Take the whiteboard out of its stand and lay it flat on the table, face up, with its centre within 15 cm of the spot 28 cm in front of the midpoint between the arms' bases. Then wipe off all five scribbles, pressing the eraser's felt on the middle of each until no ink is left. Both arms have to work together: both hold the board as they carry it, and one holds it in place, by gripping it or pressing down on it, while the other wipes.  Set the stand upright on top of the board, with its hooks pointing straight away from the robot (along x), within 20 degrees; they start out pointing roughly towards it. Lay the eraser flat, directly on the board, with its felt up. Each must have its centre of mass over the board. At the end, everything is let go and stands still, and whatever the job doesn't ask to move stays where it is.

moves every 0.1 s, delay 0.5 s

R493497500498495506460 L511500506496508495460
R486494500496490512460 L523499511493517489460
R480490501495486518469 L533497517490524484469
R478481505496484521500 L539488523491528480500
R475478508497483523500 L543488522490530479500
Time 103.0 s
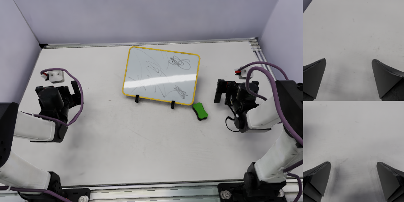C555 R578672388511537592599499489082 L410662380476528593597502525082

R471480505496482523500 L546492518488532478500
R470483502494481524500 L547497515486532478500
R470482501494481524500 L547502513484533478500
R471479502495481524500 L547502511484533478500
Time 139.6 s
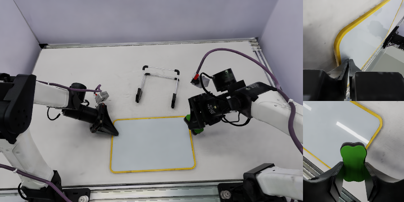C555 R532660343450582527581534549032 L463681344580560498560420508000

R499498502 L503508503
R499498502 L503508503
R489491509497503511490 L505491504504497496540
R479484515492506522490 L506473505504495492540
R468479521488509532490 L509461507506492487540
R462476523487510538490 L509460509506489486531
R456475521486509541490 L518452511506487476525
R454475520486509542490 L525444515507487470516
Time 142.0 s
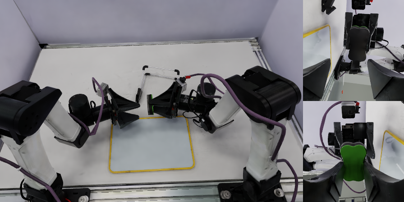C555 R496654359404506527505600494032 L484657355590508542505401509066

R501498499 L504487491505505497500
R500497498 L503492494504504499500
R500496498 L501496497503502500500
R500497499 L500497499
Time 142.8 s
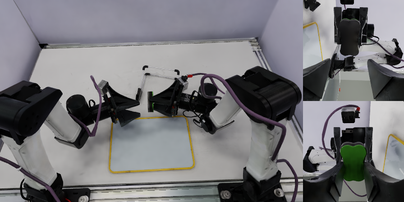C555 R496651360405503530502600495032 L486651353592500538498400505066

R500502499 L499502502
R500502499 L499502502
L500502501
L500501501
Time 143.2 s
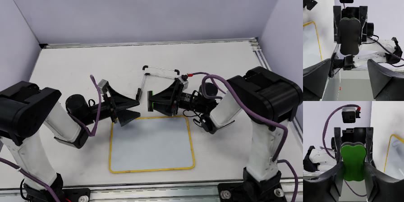C555 R496651360405502530501600496032 L486650352593499538498400503066

L500502501
hold
L508501501
L514501501
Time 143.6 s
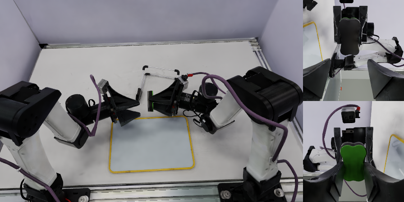C555 R496651360405502530501600496032 L486650352593499538498400502066

L518501502
L513500505
L511499509
L510500510
L512500508
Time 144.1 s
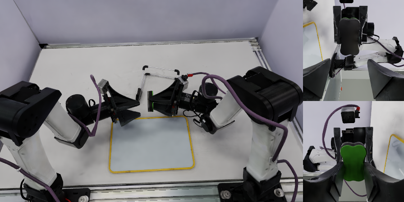C555 R496651360405503530501600496032 L486650352593499537498400502066

L512501507
L511502508
L511502508
L509503509
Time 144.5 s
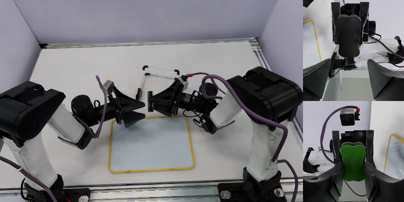C555 R496651360405503530502600496032 L491650351593500537499400503066

L507504508
L504505508
L503505507
L503505506
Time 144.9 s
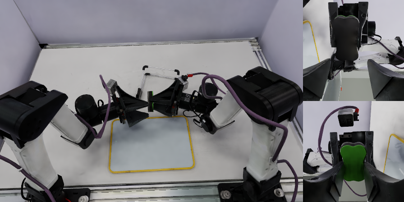C555 R496651360405503530502600496032 L494649351593499537498400502066

L503505506
L502505505
L501504503
L501502501
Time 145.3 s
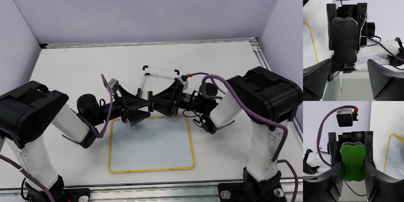C555 R496651360405503530502600496032 L495649352593499537498400501066

hold
hold
L500499500499500499460
L500499500499500499460
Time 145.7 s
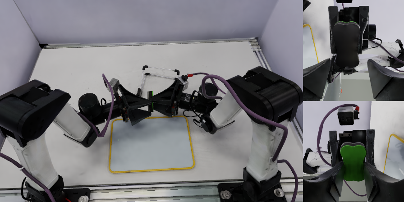C555 R496651360405503530502600496032 L495650353593500538499400503066

L500499500499500499460
L500498500500500499466
L500498500500500499466
L500498500500500499466
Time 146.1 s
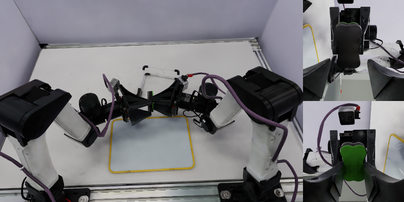C555 R496651360405503530502600496032 L495650353593500538499400503061

hold
hold
hold
hold
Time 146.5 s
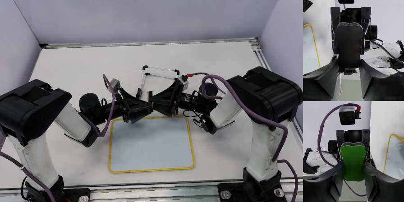C555 R496651360405503530502600495032 L495651353593500538499400503035

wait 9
R500500501500500500521
R500500501500500500521
R500500500500500500520
hold
L500503500
L500503500
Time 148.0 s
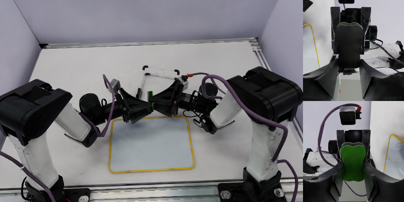C555 R496651360405503531502600495032 L495651353593500538499400504035

L500503500
L500503500
L500503500
R518500499500500499500 L500503500
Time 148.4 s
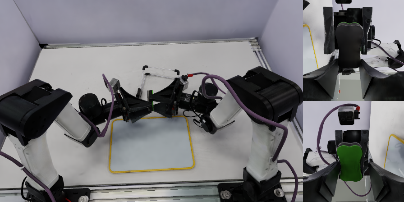C555 R496651360405503531502600496052 L496650353593498538497400503035

R536500497500500497500 L500503500
R553501493501500490500 L493506493500500513490
R561498492504501484500 L487509487500500524490
R560499487505500475500 L481509480500500534490
R559507482504499468500 L476516476499500540490
R560519479499499463500 L473536474493499545490
R565527478496500459500 L473549473488499549490
R572526477495502455500 L469552469488499551490
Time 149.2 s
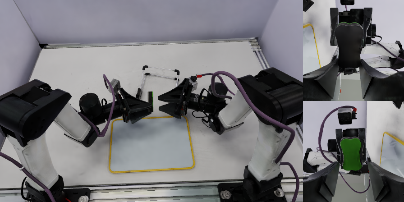C555 R509650361407509535508600497052 L495650353592506538505400503035

R579521473497502452500 L466548467490499551490
R577518471498502453500 L463547467492498550490
R573517469497501455500 L460547469493498549490
R556518469495500464500 L459545471494497548490
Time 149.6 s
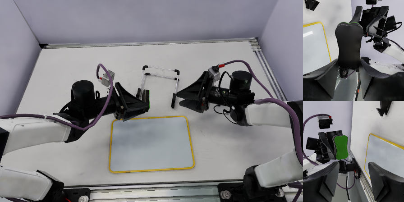C555 R524647361413527540532595506052 L491646348586531541535406497035

R538519472493498474500 L458542474496497548490
R521516478493498485500 L459540477497496547490
R513507487496498491500 L458540478497496547490
R507500494498499495500 L459538482498495542490
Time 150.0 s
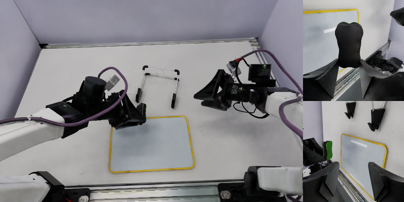C555 R545648361432554549565575507052 L485655339564567537572430502035

R505496497 L462533486499495536490
R504494499 L469529492500494526490
R503494500 L475526496501494519490
R502495500 L483521499501494511490
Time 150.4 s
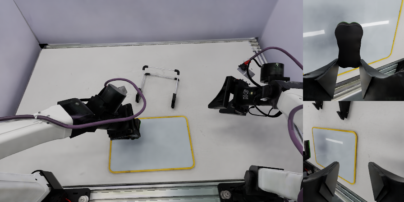C555 R553653355443569546579561505052 L480663332537587533592460501035

R501497500 L486520499501495507490
L488517499500495505490
L488514498500496505490
L489512498500496504490
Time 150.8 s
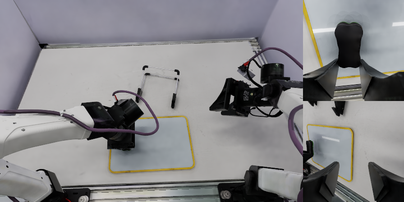C555 R554653354445571544581559506052 L473674327507595531600492501035

L489510498500496504490
L489510497500496504490
L489510496499496504490
L490509497499497504490
